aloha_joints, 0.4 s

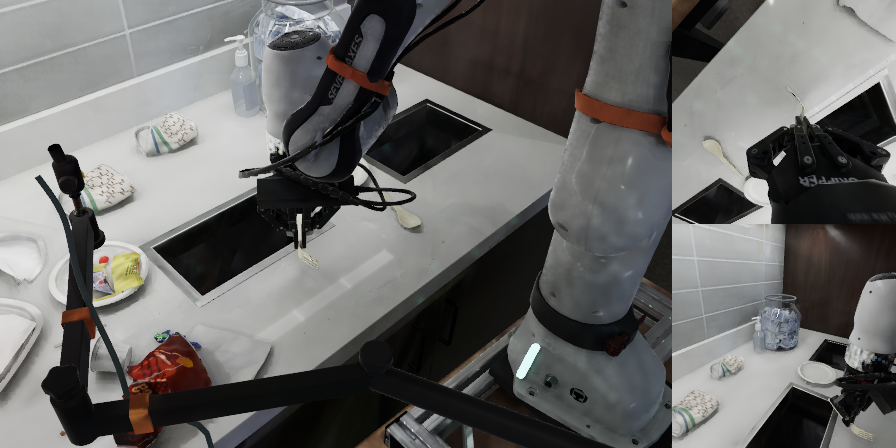R joints 13 6 7 -152 -3 160 59, 395 153 49, 0 0 -100, 58 81 0, 8. Camera -218 600 726, 58 -49 -65, -64 -77 1
[0.234, 0.105, 0.126, -2.659, -0.060, 2.785, 1.030, 0.09]

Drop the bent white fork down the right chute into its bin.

[0.055, 0.100, -0.003, -2.602, 0.010, 2.728, 0.835, 0.00]
